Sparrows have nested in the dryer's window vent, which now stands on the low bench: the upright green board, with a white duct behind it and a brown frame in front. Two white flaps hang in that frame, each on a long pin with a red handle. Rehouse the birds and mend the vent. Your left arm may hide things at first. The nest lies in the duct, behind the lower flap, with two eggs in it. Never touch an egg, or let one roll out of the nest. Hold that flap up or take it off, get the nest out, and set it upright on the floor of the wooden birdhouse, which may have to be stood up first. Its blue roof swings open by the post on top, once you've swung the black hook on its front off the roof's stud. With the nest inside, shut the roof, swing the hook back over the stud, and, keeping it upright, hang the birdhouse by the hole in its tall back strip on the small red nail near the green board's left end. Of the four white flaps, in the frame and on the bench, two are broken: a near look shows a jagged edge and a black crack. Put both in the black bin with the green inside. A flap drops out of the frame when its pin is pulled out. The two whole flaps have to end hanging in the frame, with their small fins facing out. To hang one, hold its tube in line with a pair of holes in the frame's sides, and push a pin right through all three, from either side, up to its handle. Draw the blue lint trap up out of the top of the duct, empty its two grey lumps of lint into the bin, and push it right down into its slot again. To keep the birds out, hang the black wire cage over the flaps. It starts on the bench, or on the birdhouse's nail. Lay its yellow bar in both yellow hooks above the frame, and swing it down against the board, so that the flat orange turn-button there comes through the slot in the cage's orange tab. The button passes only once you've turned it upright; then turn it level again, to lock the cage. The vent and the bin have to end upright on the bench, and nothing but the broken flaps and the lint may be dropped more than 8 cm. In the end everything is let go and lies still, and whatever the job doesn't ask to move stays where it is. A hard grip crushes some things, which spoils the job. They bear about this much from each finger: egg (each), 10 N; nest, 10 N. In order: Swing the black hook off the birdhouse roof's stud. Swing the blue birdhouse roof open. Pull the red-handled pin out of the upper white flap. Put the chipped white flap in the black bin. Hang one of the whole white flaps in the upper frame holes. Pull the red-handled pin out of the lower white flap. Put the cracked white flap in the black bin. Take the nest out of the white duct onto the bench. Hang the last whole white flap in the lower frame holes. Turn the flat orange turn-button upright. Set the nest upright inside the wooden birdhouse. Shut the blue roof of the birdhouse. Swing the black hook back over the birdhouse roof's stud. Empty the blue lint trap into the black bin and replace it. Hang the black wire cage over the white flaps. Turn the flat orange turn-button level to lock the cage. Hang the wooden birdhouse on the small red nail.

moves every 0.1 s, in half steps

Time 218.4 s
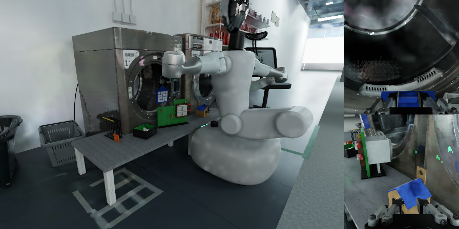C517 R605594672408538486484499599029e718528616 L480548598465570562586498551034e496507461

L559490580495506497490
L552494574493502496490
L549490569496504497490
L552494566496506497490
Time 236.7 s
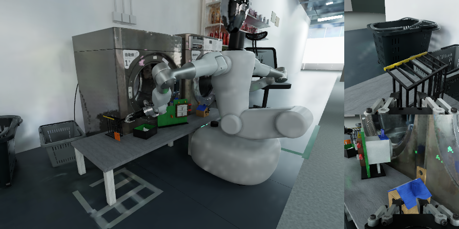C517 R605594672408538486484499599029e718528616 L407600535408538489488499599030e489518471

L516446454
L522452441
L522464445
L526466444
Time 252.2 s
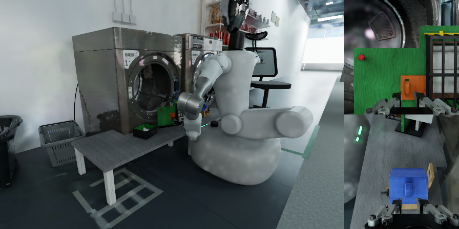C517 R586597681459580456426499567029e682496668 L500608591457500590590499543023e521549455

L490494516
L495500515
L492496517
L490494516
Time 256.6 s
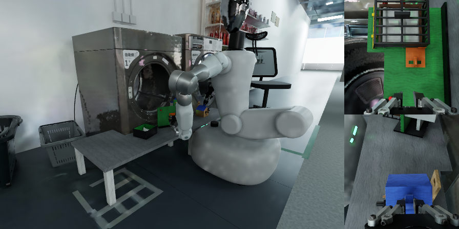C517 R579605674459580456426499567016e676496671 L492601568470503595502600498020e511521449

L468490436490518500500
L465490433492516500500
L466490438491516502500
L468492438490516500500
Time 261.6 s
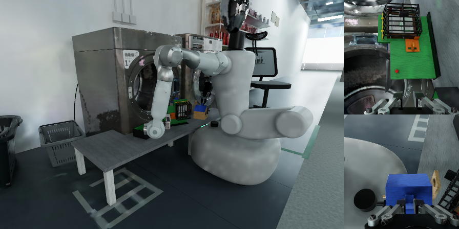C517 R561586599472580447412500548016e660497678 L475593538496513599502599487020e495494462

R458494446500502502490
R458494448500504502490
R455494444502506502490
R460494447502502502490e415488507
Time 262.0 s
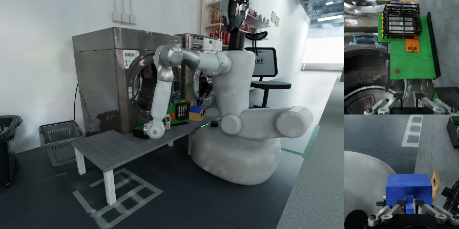C517 R551585587468580449415500553016e643499681 L475593538496513599502599487020e495494462

R458494444500502502490e410482502
R452498445502506500490
R460498449502504500490
R453496449500504502490
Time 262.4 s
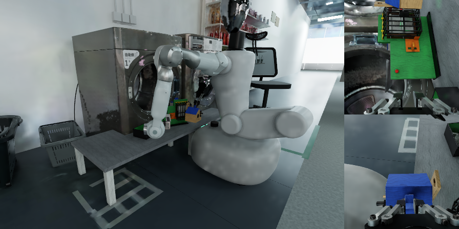C517 R542585577466580451418500557016e626498680 L475593538496513599502599487020e495494462

R442498453500510502490e409490485
R447498458502508502490e412478480
R446506466504510503490
R437512469502516500490
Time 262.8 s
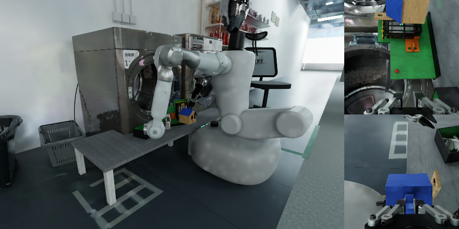C517 R531586570461581455424500565016e611497677 L475593538496513599502599487020e495494462

R446506473500512502490e430488473
R443506480500512502490e433476470
R435518490504518501490
R444516493504516501490
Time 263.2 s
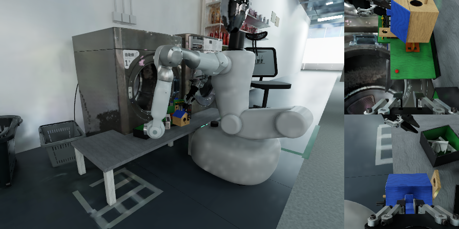C517 R520589568457581460432500574016e598497672 L475593538496513599502599487020e495494462

R444512493500516502490e449490471
R433516500500522502490e445492468
R444518505504516501490
R447518499502516500490
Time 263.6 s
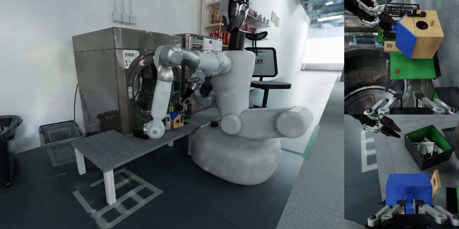C517 R509593568452581467443500582016e589498667 L475593538496513599502599487020e495494462

R436518503502520502490
R443512500502518502490
R453508502502512502490
R458508506500508502490
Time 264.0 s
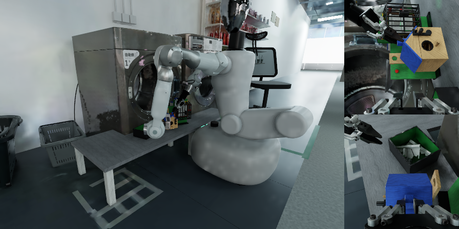C517 R499596569449581473452499588016e583502663 L475593538496513599502599487020e495494462

R461508510500508502490
R470504508500508500490
R476502505
R480500506
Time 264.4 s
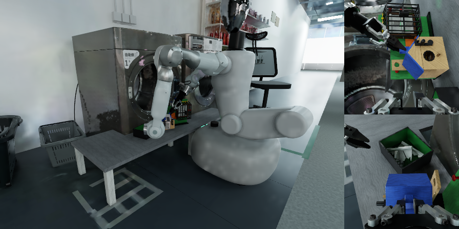C517 R494598571448582475456500590016e581503662 L475593538496513599502599487020e495494462

R484500509
R486502509
R486502509
R486502509
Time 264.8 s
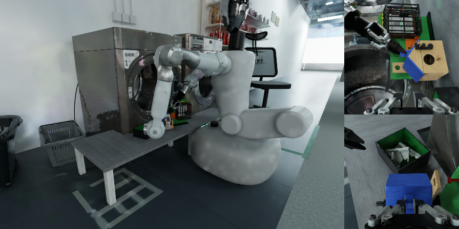C517 R492598572448581475456500590016e581503662 L475593538496513599502599487020e495494462

R488500508
R493500505
R496498501
R496498499
R496498499
R496498499
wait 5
R497498505
R496498511
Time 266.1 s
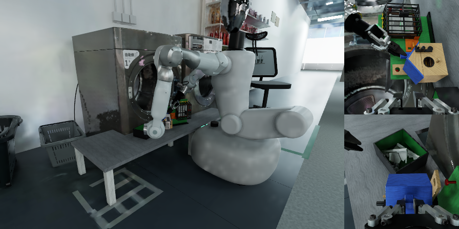C517 R490598573447581475456499590016e581504662 L475593538496513599502599487020e495494462

R495498515
R494498519500500502490
R494500519
R494502519
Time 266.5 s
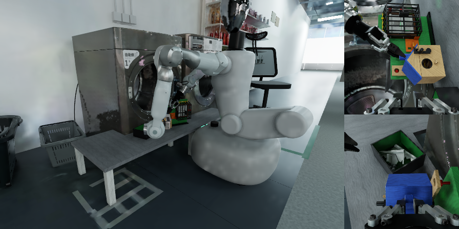C517 R489598576447581474455499589016e582503663 L475593538496513599502599487020e495494462

R494502519
R495500515
R495500515
R495502515
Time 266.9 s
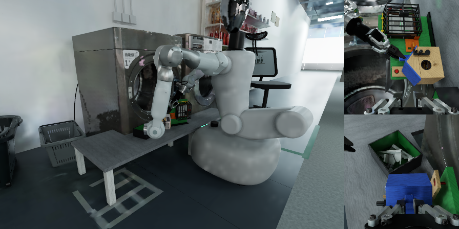C517 R488598578447581474455499589016e583503663 L475593538496513599502599487020e495494462

R494502519
R497506516
R500510510
R501508504
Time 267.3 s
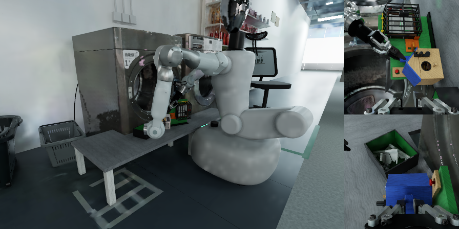C517 R487599580447581474455499590016e583503663 L475593538496513599502599487020e495494462

R502504502
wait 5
R502502500
R502504500
R502504500500500500516
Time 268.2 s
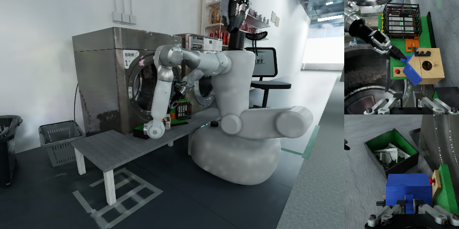C517 R487599580447581474456499590016e583503663 L475593538496513599502599487020e495494462

R500502500500500500516
R500502500500500500514
R502502500500500498505
hold
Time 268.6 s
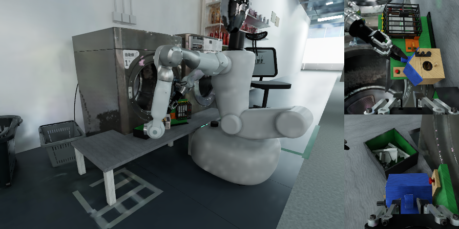C517 R487600580447581474456499590031e584503664 L475593538496513599502599487020e495494462

hold
hold
R508484502
R518470504
R523456507
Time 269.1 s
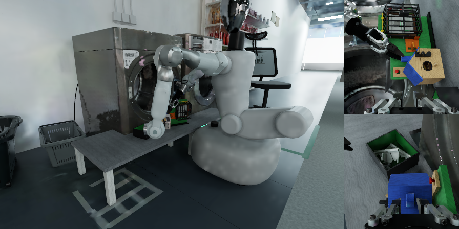C517 R489597580447581474455500590031e585501664 L475593538496513599502599487020e495494462

R529454506
R538442496
R546434485
R552428478e529444508
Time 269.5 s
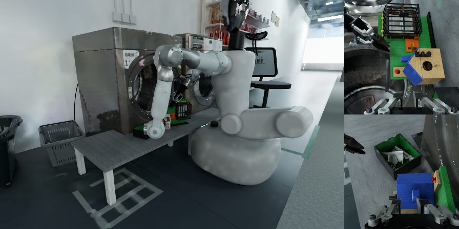C517 R498584579447581475456500590031e590494667 L475593538496513599502599487020e495494462

R551428480e530438504
R531458488
R511488496
hold
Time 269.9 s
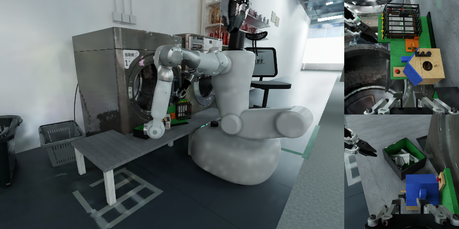C517 R503577576447581474455499589031e593487667 L475593538496513599502599487020e495494462

hold
hold
hold
hold
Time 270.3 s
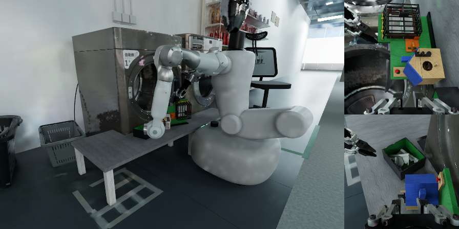C517 R503577577447581474456499590031e593487667 L475593538496513599502599487020e495494462

hold
hold
hold
hold
